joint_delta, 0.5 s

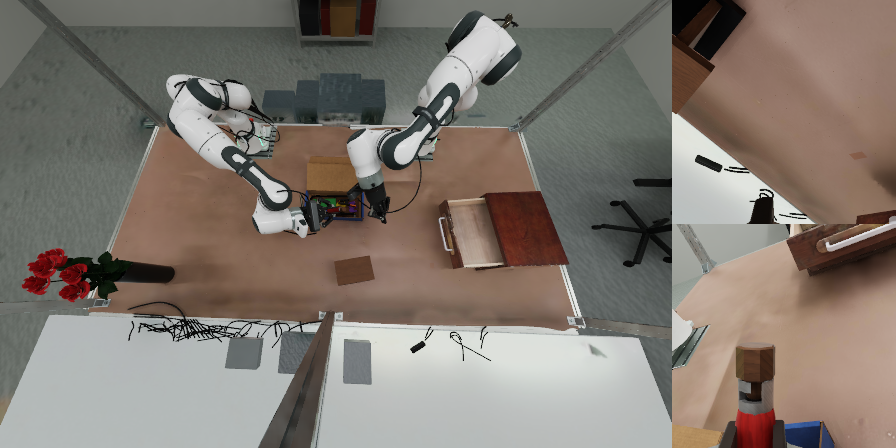R joints -2 47 42 -91 47 127 -88, 516 20 231, -34 85 -41, 90 16 -42, 22. L joints -1 18 -43 -107 62 115 52, 590 215 302, 54 36 -76, -75 62 -23, 0. Camera 854 35 1063, -31 -2 -95, -2 100 -1

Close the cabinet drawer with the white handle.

R583421437459400567613478 L571464515454402532504500
